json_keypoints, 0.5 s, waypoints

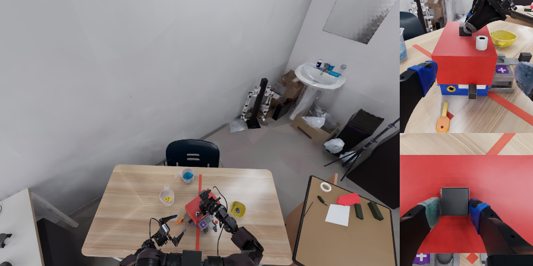R 358 -22 130, 49 42 -76, 66 -75 0, 28. L 240 96 149, 66 -75 -1, -75 -66 0, 80. Camera -66 -15 1238, 67 3 -74, 5 -100 1
{"right": {"points": [299.9, -73.2, 221.7, 342.4, -4.4, 129.8, 374.0, -40.5, 129.9]}, "left": {"points": [160.3, 186.2, 150.2, 202.5, 63.3, 148.8, 277.1, 129.3, 148.7]}}

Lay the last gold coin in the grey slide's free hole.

{"right": {"points": [300.1, -74.8, 222.1, 335.8, 2.5, 130.6, 381.6, -50.1, 130.7]}, "left": {"points": [160.3, 186.1, 150.5, 202.3, 63.2, 148.7, 277.0, 129.0, 148.6]}}
